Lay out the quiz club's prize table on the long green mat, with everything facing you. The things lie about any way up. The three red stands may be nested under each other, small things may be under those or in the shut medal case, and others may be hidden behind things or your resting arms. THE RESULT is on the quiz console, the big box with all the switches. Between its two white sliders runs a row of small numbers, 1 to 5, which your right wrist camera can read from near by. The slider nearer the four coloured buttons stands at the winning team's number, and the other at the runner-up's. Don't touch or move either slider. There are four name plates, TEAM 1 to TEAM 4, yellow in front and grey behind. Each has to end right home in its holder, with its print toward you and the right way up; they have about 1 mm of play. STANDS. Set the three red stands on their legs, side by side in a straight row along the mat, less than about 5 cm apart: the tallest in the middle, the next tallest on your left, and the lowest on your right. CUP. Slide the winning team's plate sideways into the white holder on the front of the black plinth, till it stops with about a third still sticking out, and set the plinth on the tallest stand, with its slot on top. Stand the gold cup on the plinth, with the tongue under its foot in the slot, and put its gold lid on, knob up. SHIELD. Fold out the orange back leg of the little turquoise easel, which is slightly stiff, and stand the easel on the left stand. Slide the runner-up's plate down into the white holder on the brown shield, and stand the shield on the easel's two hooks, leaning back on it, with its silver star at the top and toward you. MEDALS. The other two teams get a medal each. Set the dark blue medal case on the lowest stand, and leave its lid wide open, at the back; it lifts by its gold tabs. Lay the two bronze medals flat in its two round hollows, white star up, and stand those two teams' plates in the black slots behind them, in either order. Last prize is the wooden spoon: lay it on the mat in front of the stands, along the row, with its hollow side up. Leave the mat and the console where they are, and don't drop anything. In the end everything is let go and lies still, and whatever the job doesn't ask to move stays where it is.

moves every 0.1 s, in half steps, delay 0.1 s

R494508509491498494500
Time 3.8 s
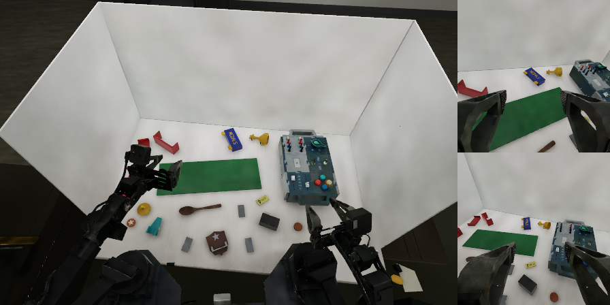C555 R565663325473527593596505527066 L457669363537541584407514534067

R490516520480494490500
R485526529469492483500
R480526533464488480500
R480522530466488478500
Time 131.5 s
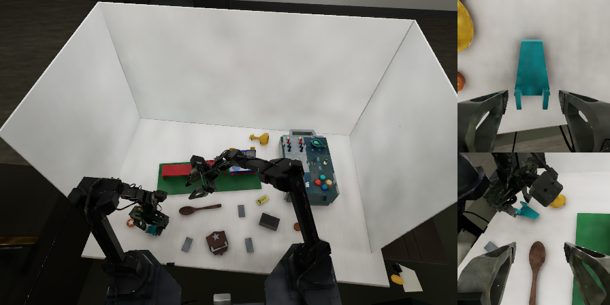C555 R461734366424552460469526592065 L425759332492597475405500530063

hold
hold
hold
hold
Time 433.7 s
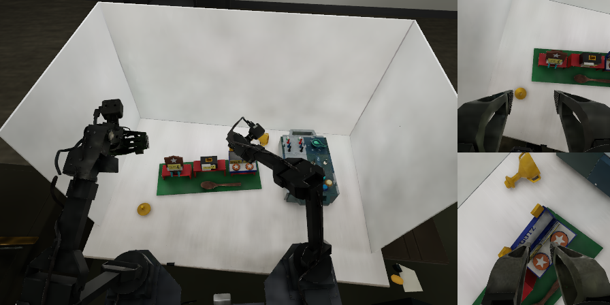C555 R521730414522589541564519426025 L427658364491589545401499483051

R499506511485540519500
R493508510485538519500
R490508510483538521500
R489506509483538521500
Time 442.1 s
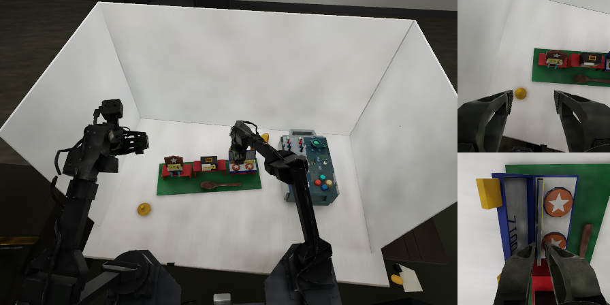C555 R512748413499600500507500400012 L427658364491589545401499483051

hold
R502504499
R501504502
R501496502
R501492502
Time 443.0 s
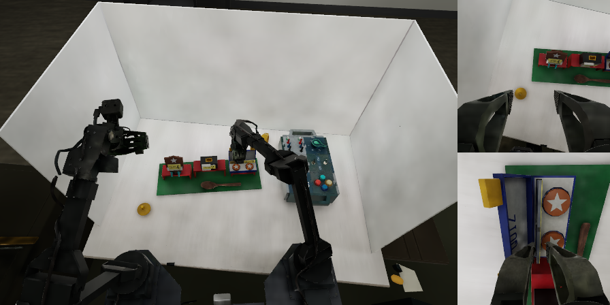C555 R512746413500600499507499400014 L427658364491589545401499483051

R498468504
R500482503
R498492501
R498494501
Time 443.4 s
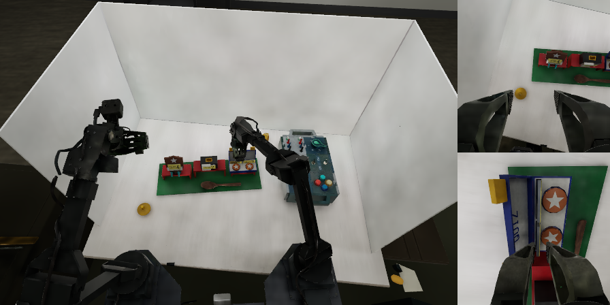C555 R512743413500600499507499400014 L427658364491589545401499483051

R498494501
R498494501
R498494501
hold
hold
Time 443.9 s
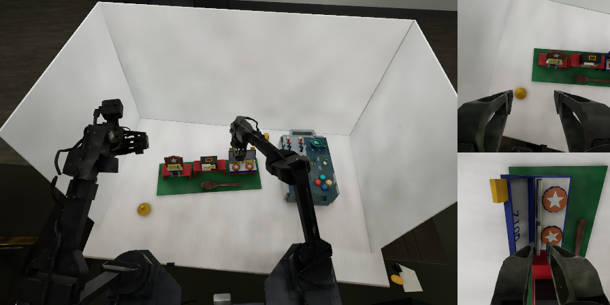C555 R512742413500600499507499400014 L427658364491589545401499483051

hold
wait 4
R498468501501500502518
R500438503501500502518
R509418521504504502510
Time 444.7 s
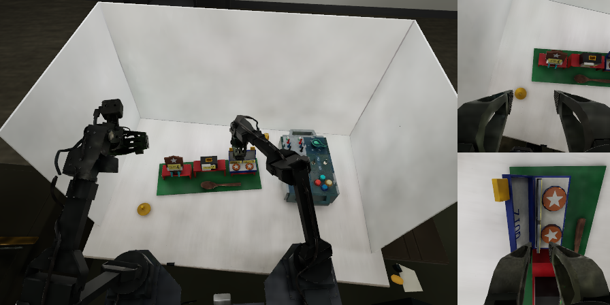C555 R512739413499600500507500400026 L427658364491589545401499483051

R520414540507510500500
R534452557510516500500
R548486572513520500500
R552514571513522500500
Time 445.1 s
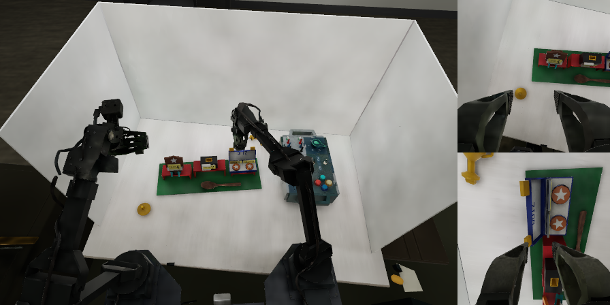C555 R513725420498600505503505400031 L427658364491589545401499483051

R554536570510520500500
R551548567510520500500
R549548563508518501500
R552550561510518500500
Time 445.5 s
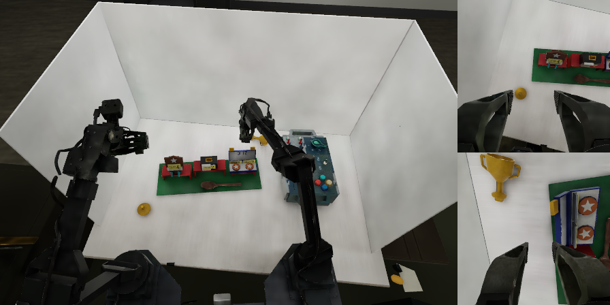C555 R521727432498599515491514401031 L427658364491589545401499483051

R556554563510518500500
R552552558507518500500
R557556557507518500500
R554558554507516500500
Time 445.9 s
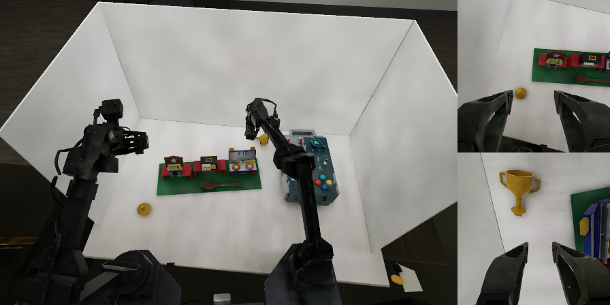C555 R528732442498598522482521404031 L427658364491589545401499483051

R552560548507514500500
R539546531504510499500
R529548521502508499500
R517554515
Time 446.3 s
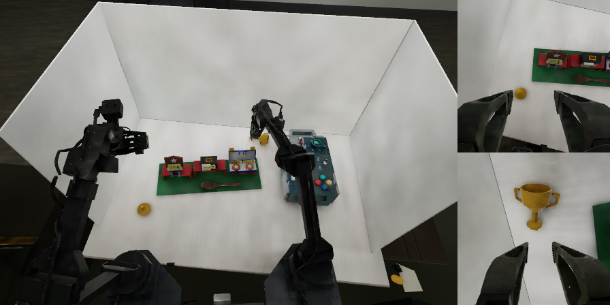C555 R534737450500596527476526407031 L427658364491589545401499483051

R517552515
R516552511
R517544509
R519542508
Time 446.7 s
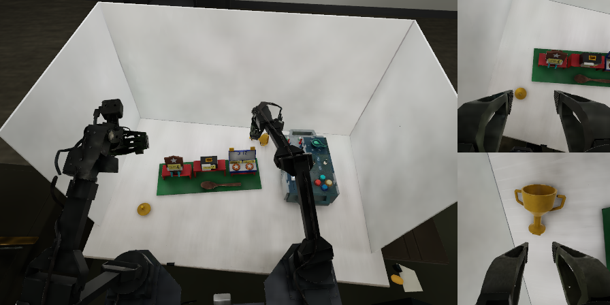C555 R535742452500596528475527407031 L427658364491589545401499483051

R519540505497504500500
R518538507
R515538506
R515538503
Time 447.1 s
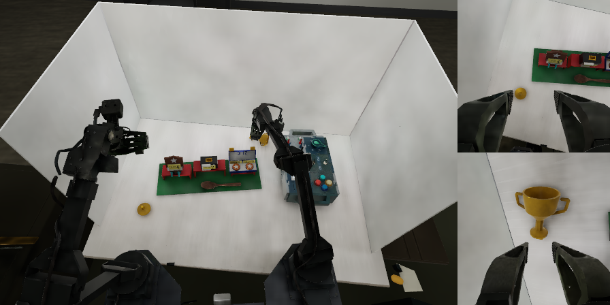C555 R536745454500596528474527407031 L427658364491589545401499483051

R514530502
R516528498
R513524497
R513524497
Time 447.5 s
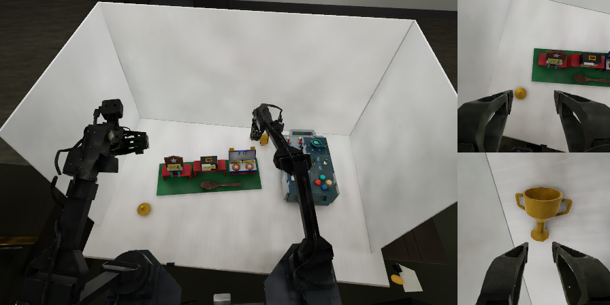C555 R536746454500596528474527407031 L427658364491589545401499483051

R513524497
R512520499
R507512500
R502506499
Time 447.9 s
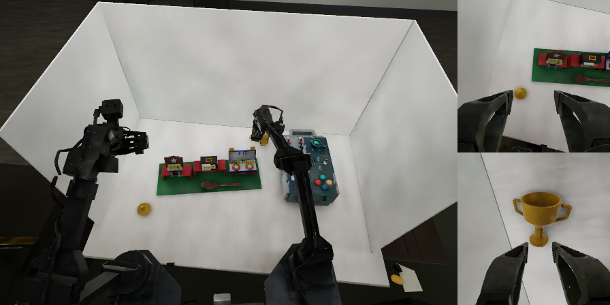C555 R537749454500596527473526407031 L427658364491589545401499483051

hold
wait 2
R501516504502500499500
R500530507
R502532509502502499500
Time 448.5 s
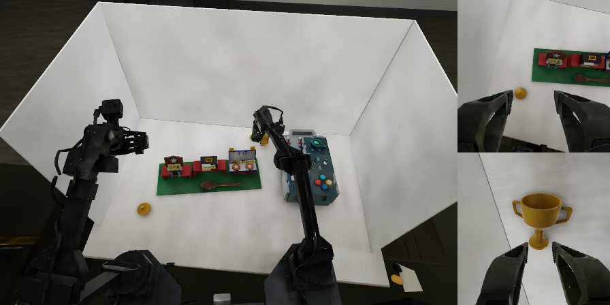C555 R537751454501596527473526407031 L427658364491589545401499483051

R502528509
R500524507
R500520507
R500514507
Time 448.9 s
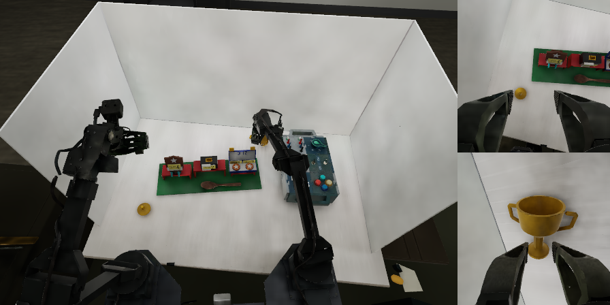C555 R537756456501596527474527407031 L427658364491589545401499483051

R502510506
R502510503
R504514505
R504514505
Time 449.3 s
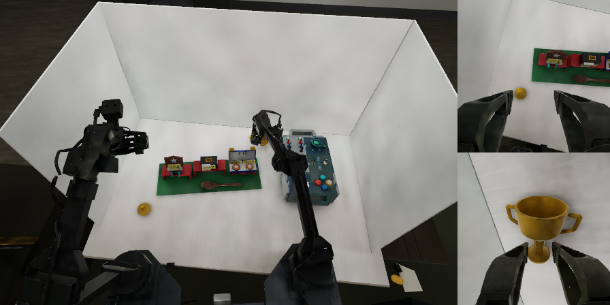C555 R537758456501596528473527407031 L427658364491589545401499483051

R502510503
hold
hold
hold
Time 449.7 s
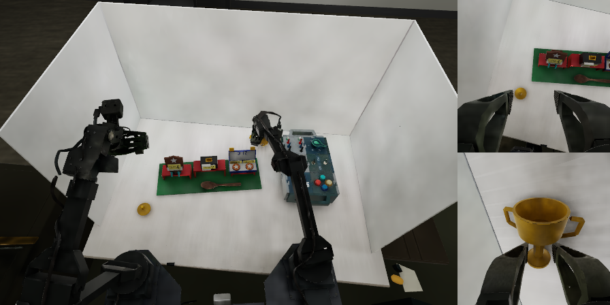C555 R537760457501596528473527407031 L427658364491589545401499483051

hold
hold
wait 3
R500500500500500500469
R502500499500500500469
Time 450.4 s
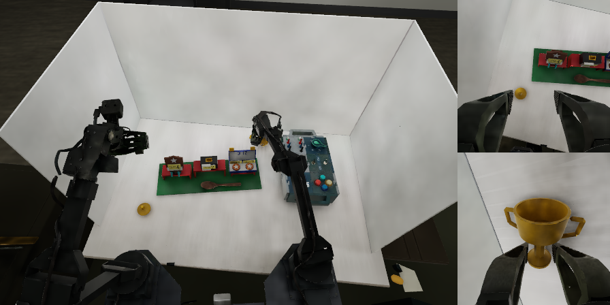C555 R538760457501596528473527408024 L427658364491589545401499483051

R498498501500500500482
R500498500500500500486
R500498500500500500486
R499500498500500500486
